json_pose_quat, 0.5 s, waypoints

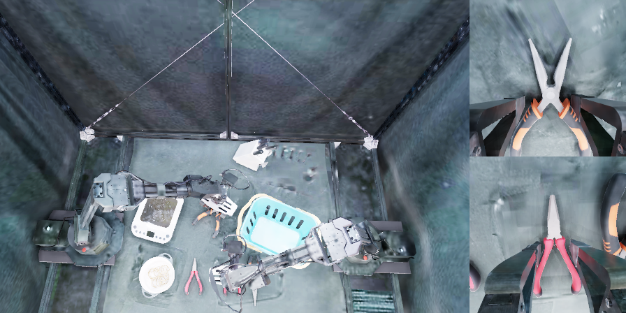R -114 -32 23, 17 0 -99, -1 -100 -1, 30. L 117 40 13, -1 2 -100, -50 -87 -1, 51. Camera -241 -26 1255, 43 0 -90, 3 -100 1
{"right": {"position": [-0.114, -0.032, 0.023], "rotation": [0.003, -0.997, 0.006, -0.083], "gripper": 0.030}, "left": {"position": [0.117, 0.040, 0.013], "rotation": [0.009, -0.966, 0.257, 0.008], "gripper": 0.051}}

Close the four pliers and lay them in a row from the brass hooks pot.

{"right": {"position": [-0.115, -0.039, 0.016], "rotation": [-0.004, -0.996, 0.003, -0.089], "gripper": 0.000}, "left": {"gripper": 0.052}}
